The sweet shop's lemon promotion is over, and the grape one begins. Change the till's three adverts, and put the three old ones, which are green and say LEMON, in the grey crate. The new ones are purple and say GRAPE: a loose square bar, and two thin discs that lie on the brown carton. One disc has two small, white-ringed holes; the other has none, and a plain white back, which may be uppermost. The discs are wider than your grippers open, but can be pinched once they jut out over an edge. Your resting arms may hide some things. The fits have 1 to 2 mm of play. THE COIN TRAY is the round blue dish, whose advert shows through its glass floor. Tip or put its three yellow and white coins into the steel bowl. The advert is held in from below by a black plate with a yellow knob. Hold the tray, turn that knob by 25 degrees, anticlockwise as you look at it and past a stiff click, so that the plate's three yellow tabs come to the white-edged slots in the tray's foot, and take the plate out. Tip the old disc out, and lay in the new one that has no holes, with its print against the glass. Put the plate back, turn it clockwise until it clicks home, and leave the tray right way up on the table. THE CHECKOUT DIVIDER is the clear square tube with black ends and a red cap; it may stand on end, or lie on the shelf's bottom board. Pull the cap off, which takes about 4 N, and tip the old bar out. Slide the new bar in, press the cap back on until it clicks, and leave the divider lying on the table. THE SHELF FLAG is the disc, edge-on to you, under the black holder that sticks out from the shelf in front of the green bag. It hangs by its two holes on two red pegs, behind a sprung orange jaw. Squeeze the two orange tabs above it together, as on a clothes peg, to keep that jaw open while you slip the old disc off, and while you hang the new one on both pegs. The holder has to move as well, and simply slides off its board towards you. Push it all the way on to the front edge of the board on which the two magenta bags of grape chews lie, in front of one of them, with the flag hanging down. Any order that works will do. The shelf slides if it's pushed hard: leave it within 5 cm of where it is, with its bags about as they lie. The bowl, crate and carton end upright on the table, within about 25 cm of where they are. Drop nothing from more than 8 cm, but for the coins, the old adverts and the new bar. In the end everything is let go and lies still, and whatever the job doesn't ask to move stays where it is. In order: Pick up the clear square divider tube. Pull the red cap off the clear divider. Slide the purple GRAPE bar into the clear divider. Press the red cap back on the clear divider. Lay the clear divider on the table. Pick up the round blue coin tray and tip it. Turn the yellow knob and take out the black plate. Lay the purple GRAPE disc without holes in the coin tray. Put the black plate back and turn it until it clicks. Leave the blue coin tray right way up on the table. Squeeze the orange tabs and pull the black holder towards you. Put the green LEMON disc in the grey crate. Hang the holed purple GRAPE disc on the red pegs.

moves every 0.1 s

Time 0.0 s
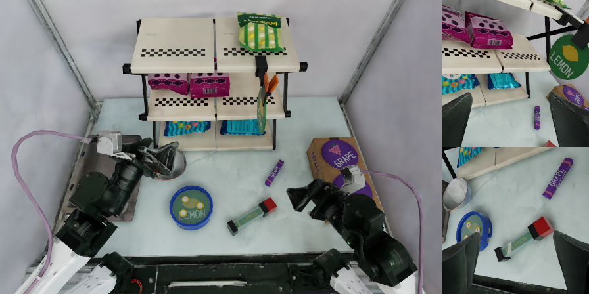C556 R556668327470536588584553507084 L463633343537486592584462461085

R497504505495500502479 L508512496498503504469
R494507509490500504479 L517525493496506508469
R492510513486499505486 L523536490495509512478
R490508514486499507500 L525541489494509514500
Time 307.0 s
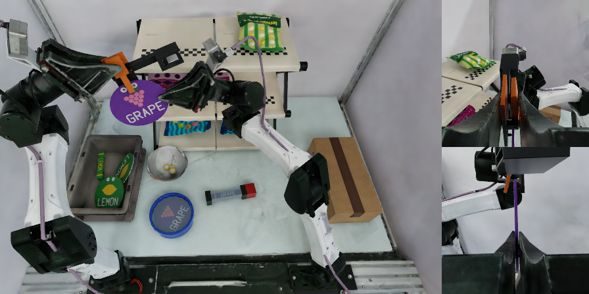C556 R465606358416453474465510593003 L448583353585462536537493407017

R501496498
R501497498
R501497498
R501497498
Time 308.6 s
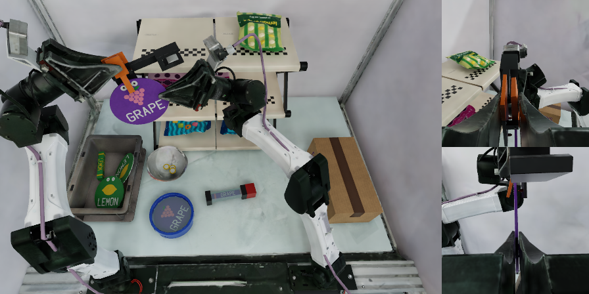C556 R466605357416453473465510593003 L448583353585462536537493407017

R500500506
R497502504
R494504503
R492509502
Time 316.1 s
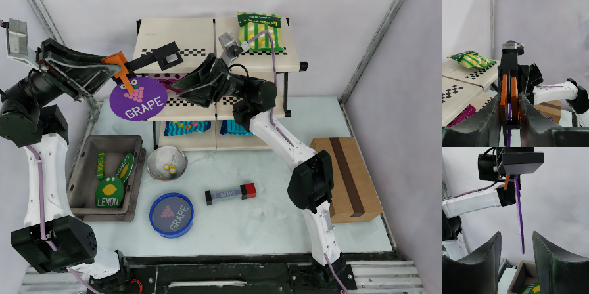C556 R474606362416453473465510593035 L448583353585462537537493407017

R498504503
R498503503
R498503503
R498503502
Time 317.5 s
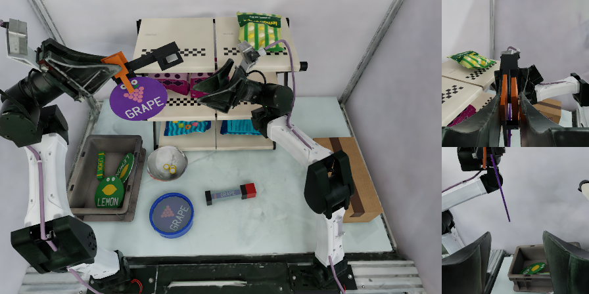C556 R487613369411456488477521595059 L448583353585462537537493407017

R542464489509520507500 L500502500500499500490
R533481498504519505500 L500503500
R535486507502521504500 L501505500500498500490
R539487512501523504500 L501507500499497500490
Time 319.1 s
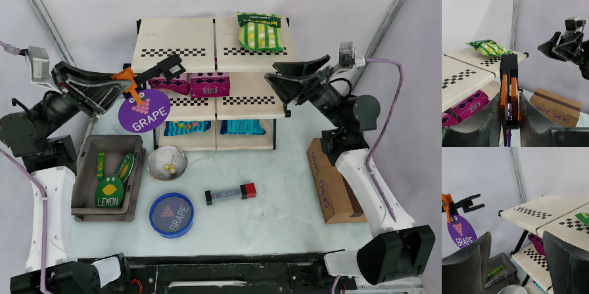C556 R530598371427452549544521587059 L450593353577465554555492417017

R531499510499518500500 L503544509495484503490
R527499509499515500500 L503547508495482505490
R515501507500510500500 L502549509495481505490
R508502506501506500500 L502550510495480506490
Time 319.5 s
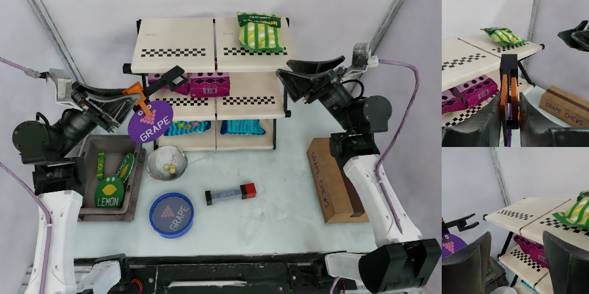C556 R537597373433453558554523581059 L453602353569468565565489425017

R504503505501504499500 L501551511495480506490
R503502503502503499500 L501551511495480506490
R503501503502503499500 L500550509496479506490
R503500502503503499500 L500547508497479507490
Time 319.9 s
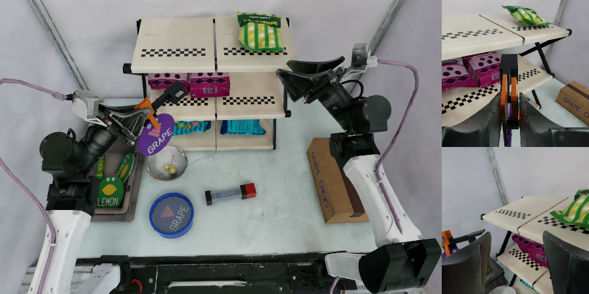C556 R537598373434454559555524580059 L455618355555477580580487441017

R503500502503503500500 L500544506498480507490
R502499501502502500500 L498540506499480506490
R501497499 L498539506500480506490
R500494497 L498537505500480505490
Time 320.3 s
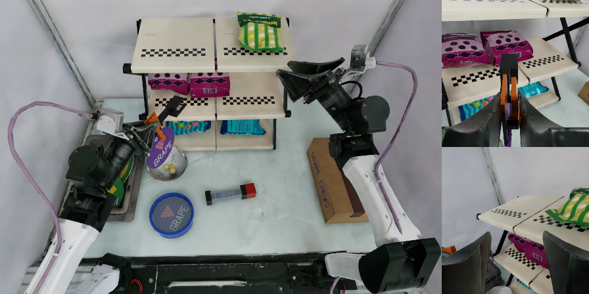C556 R538599375435454561557524579059 L457632356540486590590489458017

R500494497 L499534504501480505490
R500495497 L498530504502480504490
R500495497 L497525504504481503490
R499496497 L497520504506482501490
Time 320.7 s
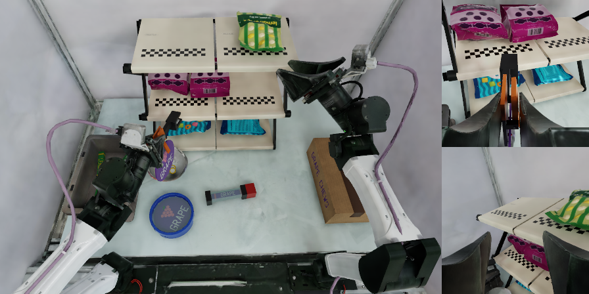C556 R538598374435453560557523579059 L458647357523495597597494476017

R500497498 L498515504507483500490
R500498498 L500512503507485499490
R500498498 L500502502507490498490
R499498498 L500501502507492497490
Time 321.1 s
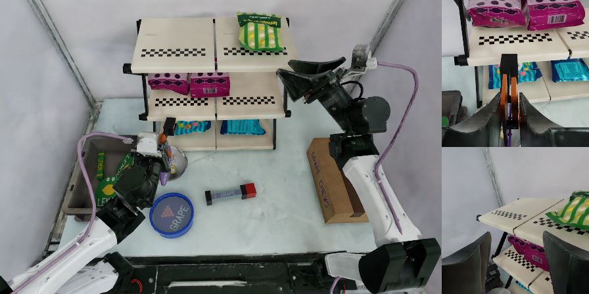C556 R538598374436453560557522579059 L458655358508497600600499492017

R499498499 L501501501506494497490
R499499499 L503499499507496496490
L507501499506499497490
L507502500505500497490
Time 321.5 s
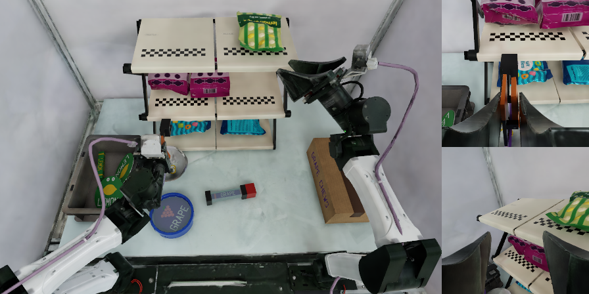C556 R538598374436453560557522579059 L457657358499496600600500501017

L507502500505500497490
L508503500505501497490
L509504499505501497490
L509502499505502497490
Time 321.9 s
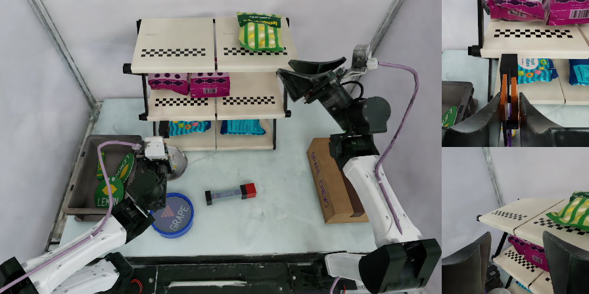C556 R538598374436453560557522579059 L457659358493496600600501507017

L509500499505503497490
L508497500505504496490
L508497500505505496490
L509497500504506497490
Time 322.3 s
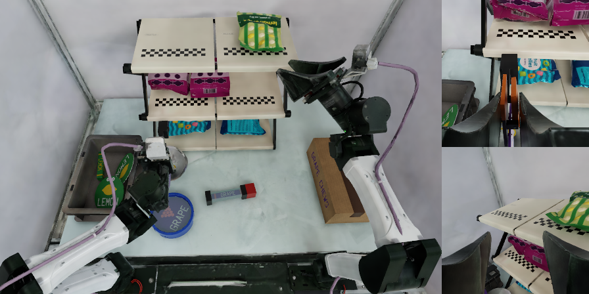C556 R538598374436453560557522579059 L457660358491495599600501509017

L509498499504506497490
L510498499504507497490
L510498499504507497490
L509497499504506498490
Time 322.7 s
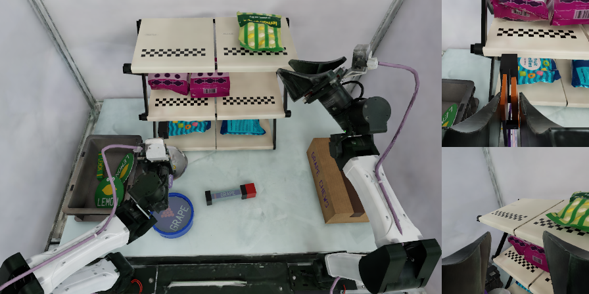C556 R538597374436453560557522579059 L457660358491495599600500509017

L509495500503506498490
L508494500503505498490
L505496500502504499490
L503498500
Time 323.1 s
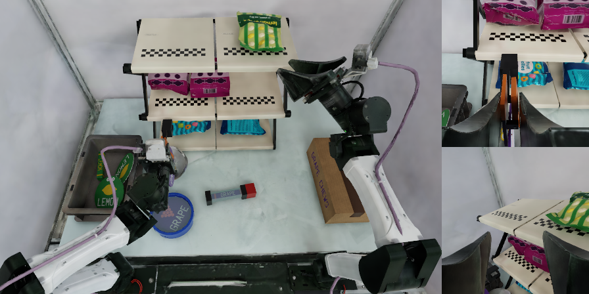C556 R538597374436453560557522579059 L459659358496492600600498504017

hold
hold
L498501500
L498501500
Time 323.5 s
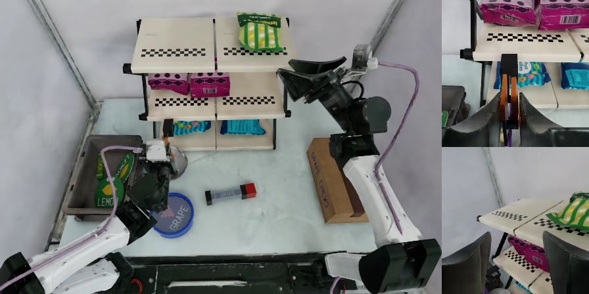C556 R538597374436453560557522579059 L459659359497491600600498503017

L498501500
hold
hold
hold
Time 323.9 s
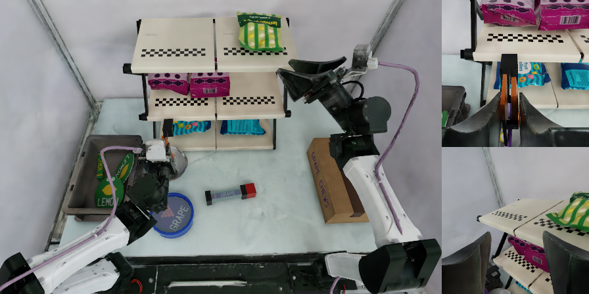C556 R538597374436453560557522579059 L459659358497491600600498503017

hold
hold
hold
hold
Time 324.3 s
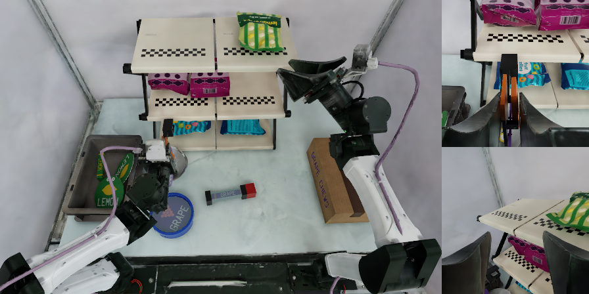C556 R538597374436453560557522579059 L459659358497491600600498503017

hold
hold
hold
hold
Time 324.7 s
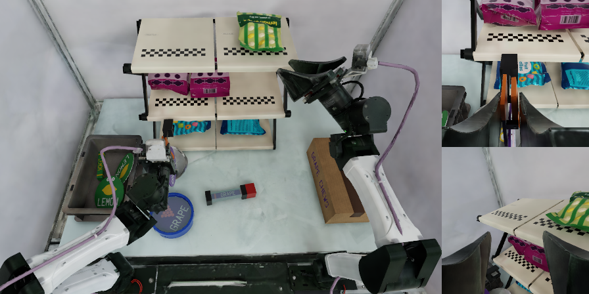C556 R538597374436453560557522579059 L459659358497492600600498503017

hold
hold
hold
hold
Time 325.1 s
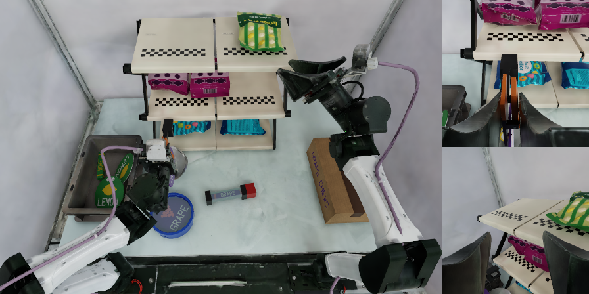C556 R538597374436453560557522579059 L459659358497492600600499503017

hold
hold
hold
hold
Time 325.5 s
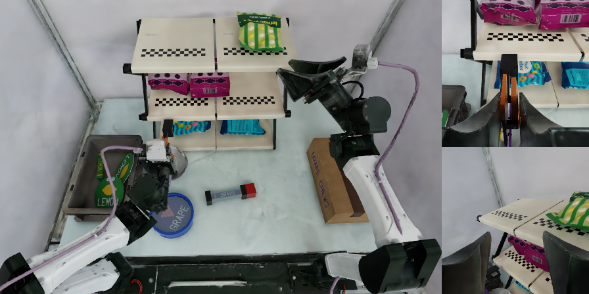C556 R538597374436453560557522579059 L459659358497492600600499503017

hold
hold
hold
hold
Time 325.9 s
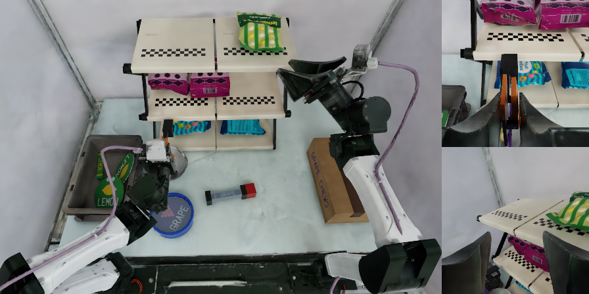C556 R538597374436453560557522579059 L459659358497492600600499503017

hold
hold
hold
hold
hold
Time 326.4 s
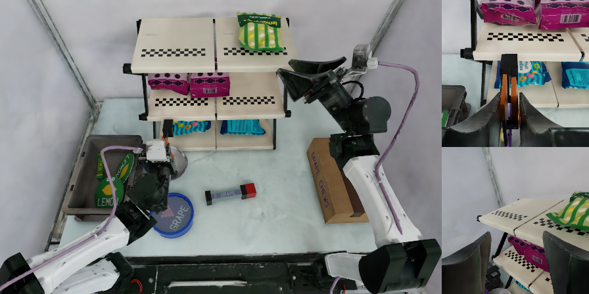C556 R538597374436453560557522579059 L459659358497492600600499503017

hold
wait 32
L501497503498499500490
L501495506497499499490
L501492509496499499490
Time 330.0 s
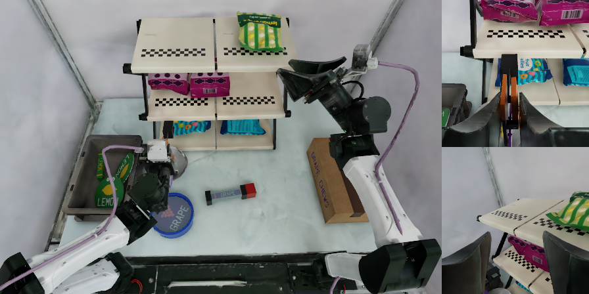C556 R538597374436453560557522579059 L459660358497493600600500503017

L502486512496498498490
L502481513496498497490
L502482513496498496490
L501487512497499497490
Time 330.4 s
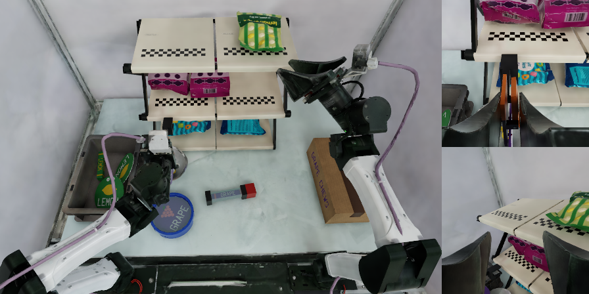C556 R538597374436453560557522579059 L459657362494498600600500506017

L501491511498500497490
L502493510
L504491510500501497490
L504490508501501496490
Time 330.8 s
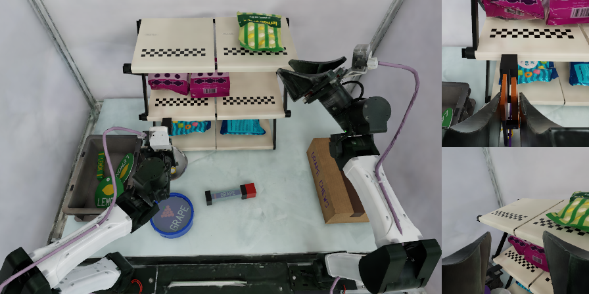C556 R538597374436453560557522579059 L459659364493501600600502507017

L504490506502501496490
L504492505502501496490
L504494505502501496490
L504497505505501496490
L504499504507501496490
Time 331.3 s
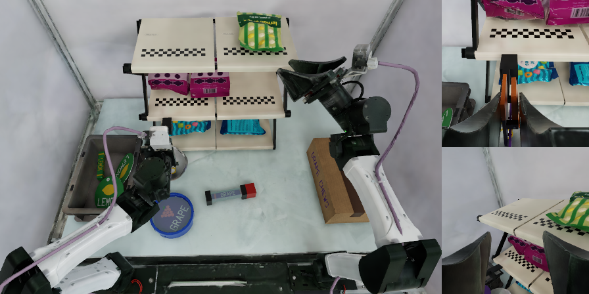C556 R538597374436453560557522579059 L459659364493501600600502507017

L504501503509501496490
L504502503510502497490
L504503503511502498490
L505503503512502498490
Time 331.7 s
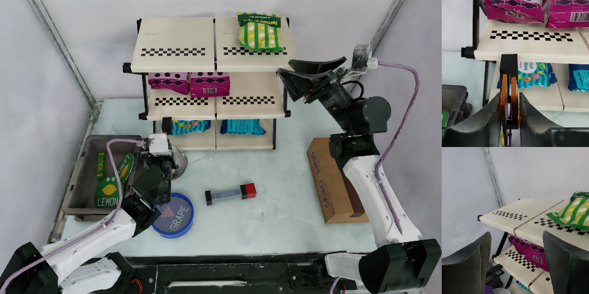C556 R538597374436453560557522579059 L458662364492493599600499507017

L505503504513502499490
L505502504513502499490
L505499503510502499490
L505496502507502499490
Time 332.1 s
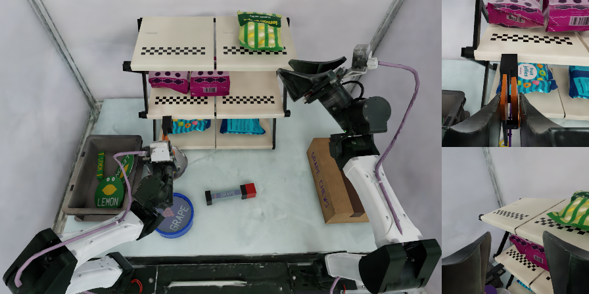C556 R538597374436453560557522579059 L458665364492484598600498508017

L505493502504503500490
L505493502503503500490
L505493502503503499490
L505493502503503499490
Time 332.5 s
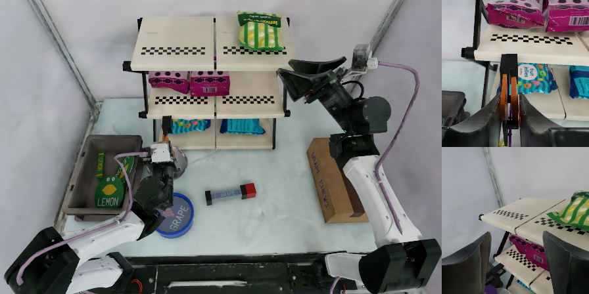C556 R538597374435453560557522579059 L458665364492483598600499508017

L505493502503503499490
L505493502503503499490
L505493501502503499490
L504493501502503498490
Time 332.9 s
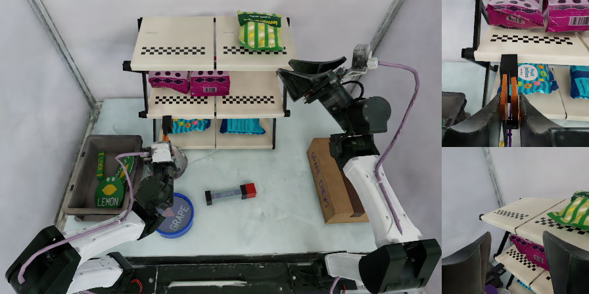C556 R538597374436453560557522579059 L458665364492482598600500508017

L504493501502503498490
L504494501502502498490
L504495500
L504496500
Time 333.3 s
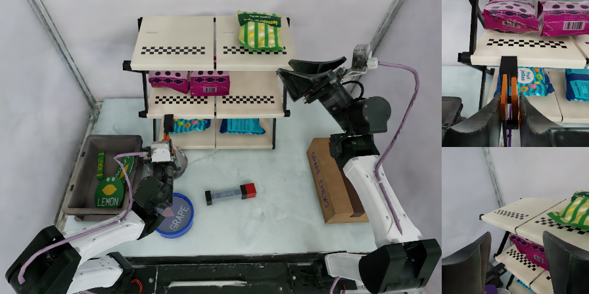C556 R538597374435453560557522579059 L460663365496480598600498504017

hold
L496502500498497500490
L495503500498496500490
L495503500498496500490
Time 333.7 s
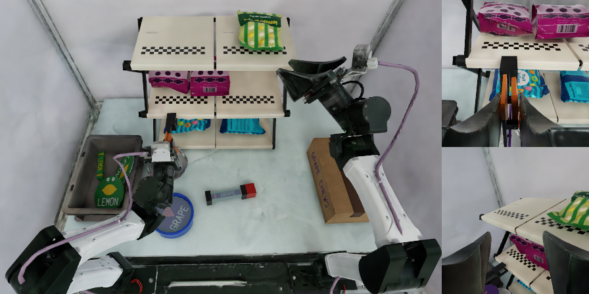C556 R538597374435453560557522579059 L461662365497479598600498502017

L495503500498496500490
L495503500498496500490
L496504500498497501490
L497504500
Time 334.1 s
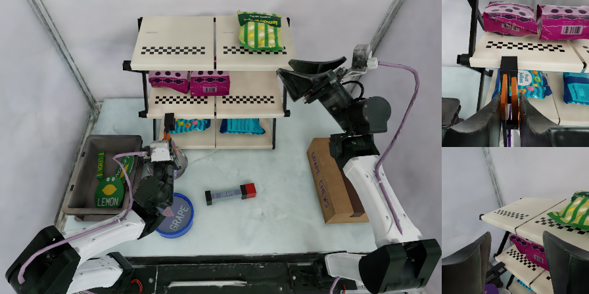C556 R538597374435453560557522579059 L460662365494480598600497506017

L499504500
L500503500
hold
hold
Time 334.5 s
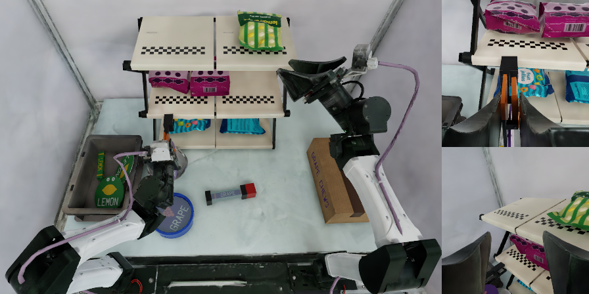C556 R538597374435453560557522579059 L459663365493481598600497507017

hold
hold
hold
hold
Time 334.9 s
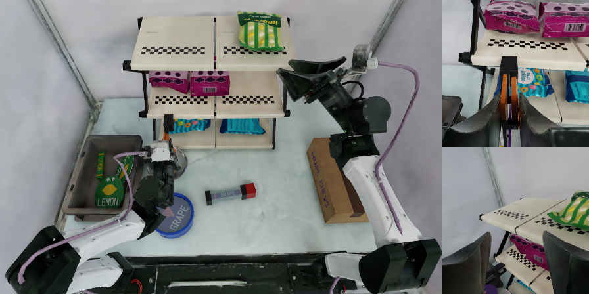C556 R538597374435453560557522579059 L459663365493481598600497507017

hold
hold
hold
hold
hold
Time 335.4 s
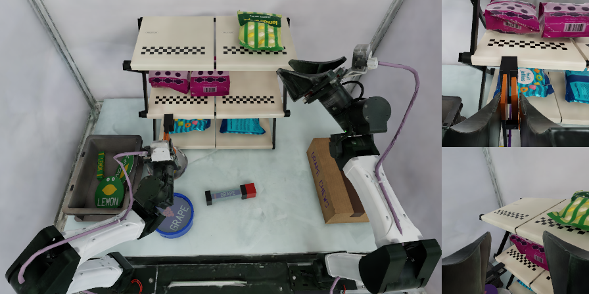C556 R538597374435453560557522579059 L459663365493481598600497506017

hold
hold
hold
hold
hold
